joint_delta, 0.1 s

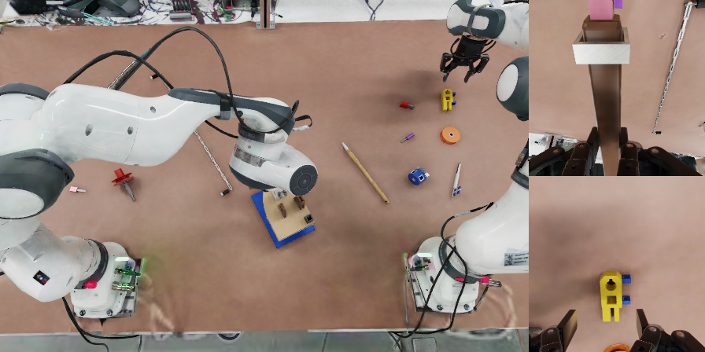R joints -3 39 -11 -88 -1 112 1, 620 -675 95, -28 -9 -96, -17 -98 14, 63. L joints -38 22 -37 -114 61 106 48, 341 50 199, 63 30 -71, -43 90 0, 22. Camera -85 18 1042, 34 0 -94, -1 -100 -1

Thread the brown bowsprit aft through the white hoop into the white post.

R500500500500500500500499 L487511493507499486487478
